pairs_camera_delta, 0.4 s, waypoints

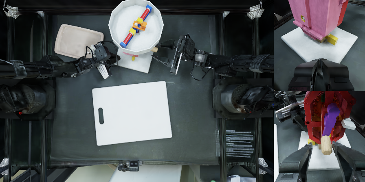R 77 -165 588, -95 -25 20, 26 -96 3, 37. L -91 -158 676, 74 -35 57, 45 89 -3, 0. Camera 701, 1 -3 -100

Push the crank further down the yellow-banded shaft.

R: position x=-5 y=-7 z=-12 rotation rx=-6.8 ry=-2.3 rz=-0.2 grip=+5 | L: position x=+9 y=+9 z=-15 rotation rx=+1.6 ry=+2.1 rz=-4.6
